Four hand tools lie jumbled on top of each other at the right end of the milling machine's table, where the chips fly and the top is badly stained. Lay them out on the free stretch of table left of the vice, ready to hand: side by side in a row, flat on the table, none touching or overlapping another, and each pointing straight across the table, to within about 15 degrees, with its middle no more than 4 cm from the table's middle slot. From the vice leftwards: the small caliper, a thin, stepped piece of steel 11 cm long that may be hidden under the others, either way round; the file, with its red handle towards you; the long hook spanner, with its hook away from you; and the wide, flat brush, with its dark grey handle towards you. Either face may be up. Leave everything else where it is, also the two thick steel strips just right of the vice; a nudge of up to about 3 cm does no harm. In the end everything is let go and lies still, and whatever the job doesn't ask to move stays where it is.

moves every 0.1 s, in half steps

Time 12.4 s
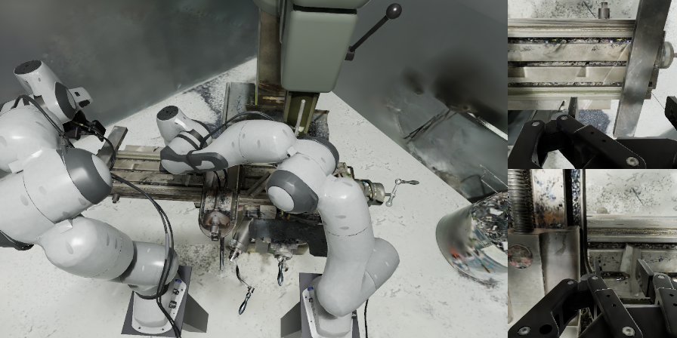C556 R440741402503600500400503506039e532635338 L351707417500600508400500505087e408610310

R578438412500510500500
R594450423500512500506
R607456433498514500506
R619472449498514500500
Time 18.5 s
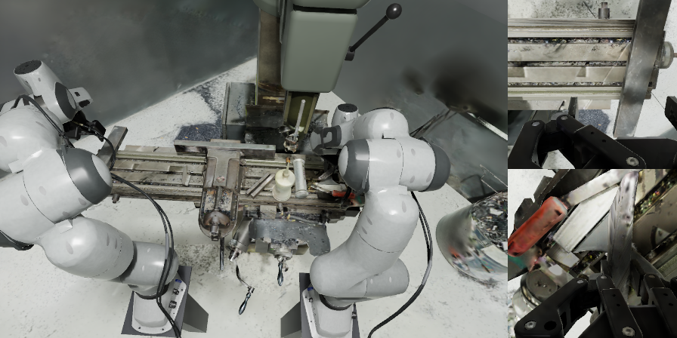C556 R591758421508599489436514576025e574620336 L351707417500600508400500505087e408610310

R500484500
R502494500
hold
hold
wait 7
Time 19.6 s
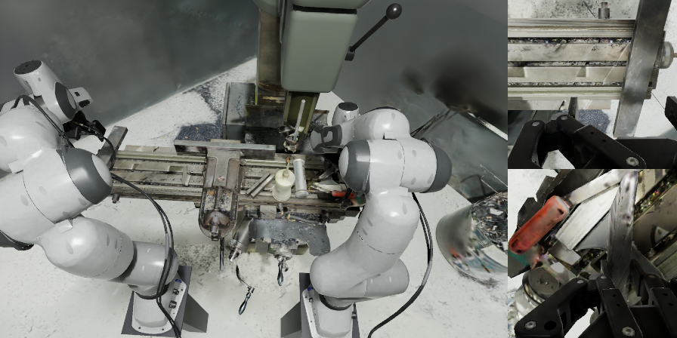C556 R591757421509599489436514576025e574619333 L351707417500600508400500505087e408610310

R486482486503496510490 L521498495498500488463
R472464472505492521490 L542494488497502477463
R447434446511490536490 L565486481497504467465
R433418432514486542490 L572482478495504463475
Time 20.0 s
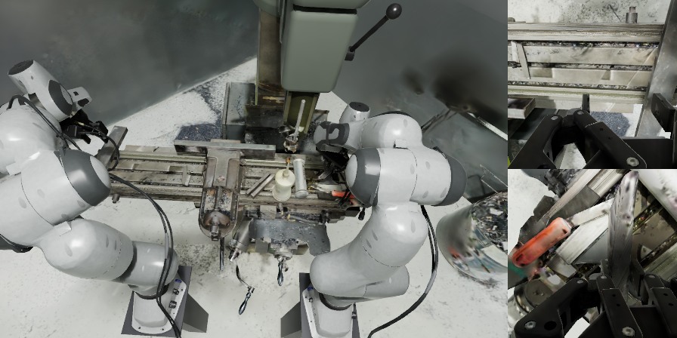C556 R584748414492600494430499572025e574614322 L361706414517598506402517506060e407610309

R418410425516486543490 L582482476496504459485
R418408427513488538490 L580482477496504459495
R415410433509490532490 L584482476496504459500
R415408435508492525490 L584482476496504459500
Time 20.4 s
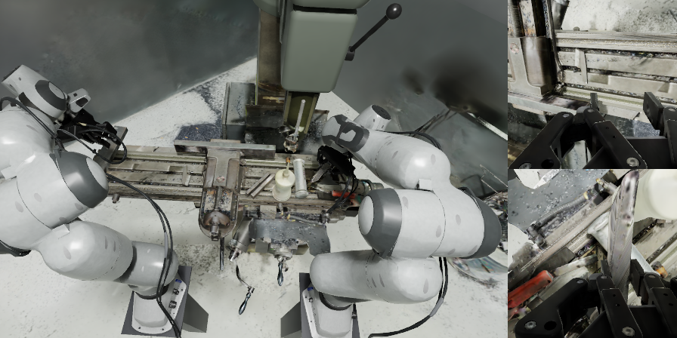C556 R567728400468595501428475564025e573609295 L378702408545589502411545507050e407610307

R414408437509494520490 L584482476496504459500
R414410437510496518490 L584482476496504457500
R410412440509496520490 L582482476496504457500
R407412444509496522490 L580482477496504459500
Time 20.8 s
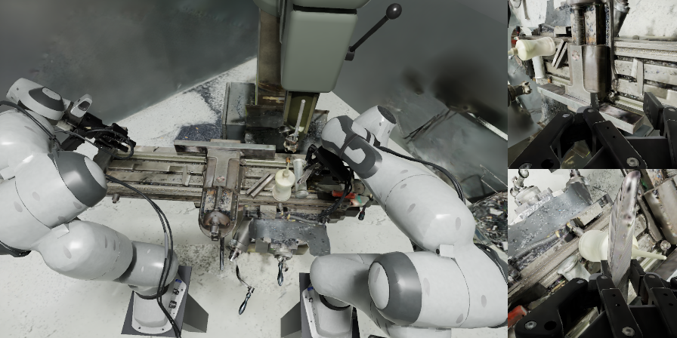C556 R549709387455589505429461559025e574613270 L396699403570572497429570507050e406610307

R396420454514494526490 L582482478496504459500
R388426463518494531490 L582482478496504459500
R376442480523494538490 L580482477496504459500
R371450495528494543490 L580482479496504459500
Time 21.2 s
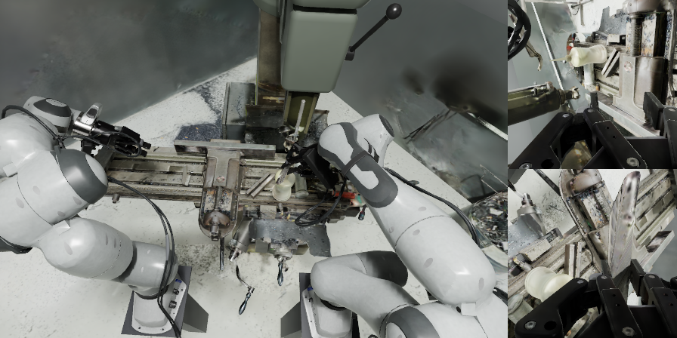C556 R525694381434574513439437548025e580619257 L413695397588548493453588506050e406610309

R364466514532494547490 L582482480496504457500
R363476522533492551490 L580482477496502457500
R363488537535492554490 L580484477496502459500
R364494545537494554490 L580482477496502459500
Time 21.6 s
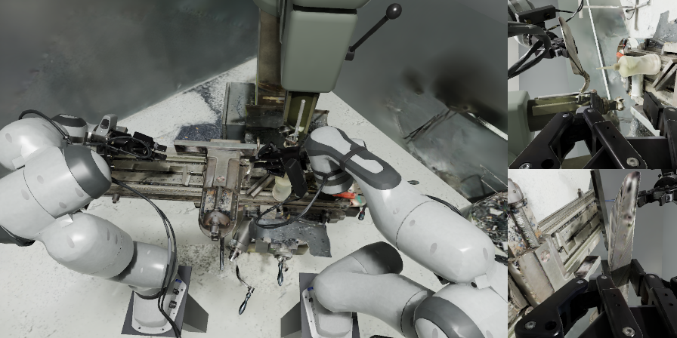C556 R497689384412542521463411526025e588616267 L430691392598519489481598503050e407611312

R363492549538494556490 L582484482495504463500
R359488550540494558490e421458654 L581486484497502467500
R372492548533496549490e409472640 L581488486499502478500
R386500546525500536490e409486622 L581490486498500484500
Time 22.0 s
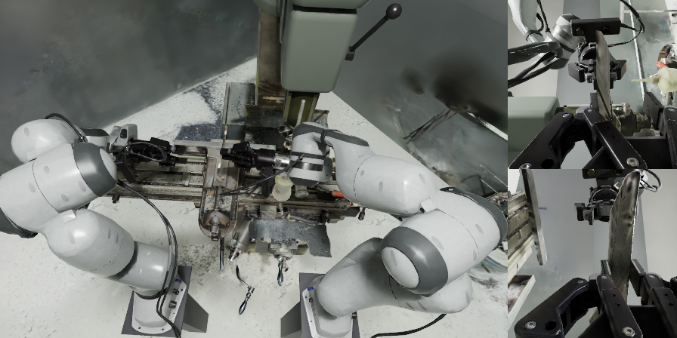C556 R472688391403505522495400503025e577609292 L447689387599498486502600501050e408611315

R421500529512500516490 L564492493501500494500
R453492515 L549494499
R485494508 L520496501
R493502503 L506498501
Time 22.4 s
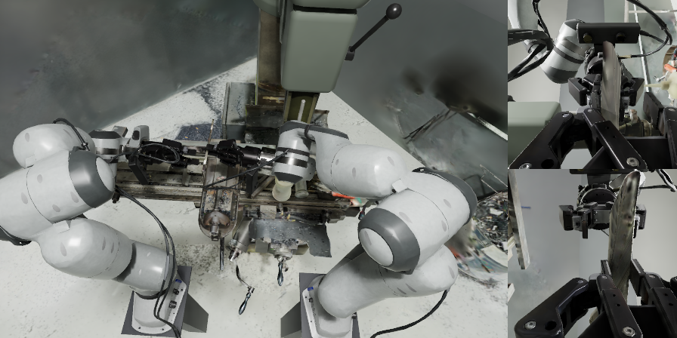C556 R463687394402500521500400500025e570609300 L456688386599497486503600501050e408610311

R502506502
L497498504
L499498504
hold
hold
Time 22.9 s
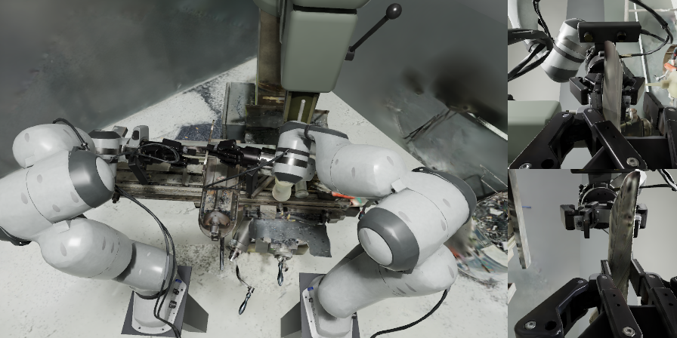C556 R463687394402500522500400500025e570609301 L455688387599497487503600501050e408610311

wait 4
L512500498
L527498496
L541498494500498500500
L545496495
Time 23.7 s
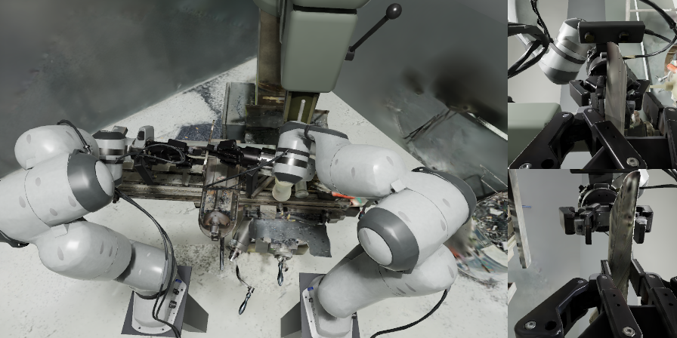C556 R463687394402500522500400500025e570609301 L461687386599496487504600502050e409610309

L535496495
L525498498
L510498499500498500460
L506500499500498500460
